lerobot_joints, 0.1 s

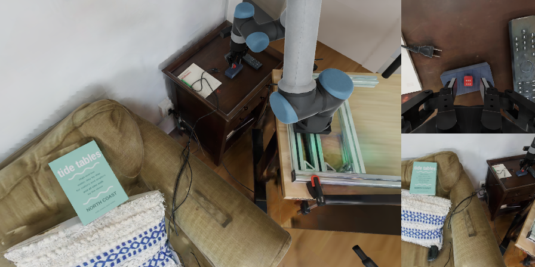R joints -245 -64 134 -160 -90 -13, 299 -325 216, 0 -1 -100, -79 -62 0, 36. Camera 412 562 1165, 3 -46 -89, -100 -7 0
{"j1.pos": -245.0, "j2.pos": -64.0, "j3.pos": 134.1, "j4.pos": -160.3, "j5.pos": -90.1, "j6.pos": -13.2, "grip.pos": 42}

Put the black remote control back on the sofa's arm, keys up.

{"j1.pos": -248.9, "j2.pos": -69.4, "j3.pos": 133.4, "j4.pos": -154.2, "j5.pos": -90.1, "j6.pos": -20.0, "grip.pos": 85}
